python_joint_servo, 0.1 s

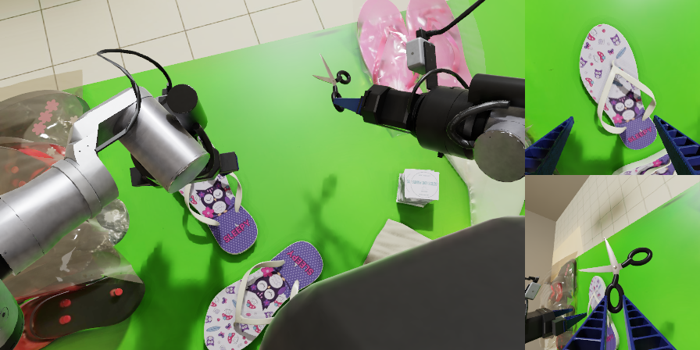R joints -1 -32 -3 -118 -56 57 -58, 422 -202 198, 69 43 -58, -12 -72 -69, 21. L joints -75 37 -80 -80 70 65 35, 417 66 105, 16 -8 -98, -20 -98 5, 101. Camera 143 38 926, 27 -10 -96, -34 -94 0
right.servo_j([-0.021, -0.552, -0.047, -2.056, -0.970, 0.991, -1.013])
right.gripper.move(0.021)
left.servo_j([-1.314, 0.638, -1.392, -1.395, 1.229, 1.132, 0.619])
left.gripper.move(0.101)

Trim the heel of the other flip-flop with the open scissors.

right.gripper.move(0.000)
left.servo_j([-1.359, 0.475, -1.359, -1.067, 1.262, 1.185, 0.500])
left.gripper.move(0.103)
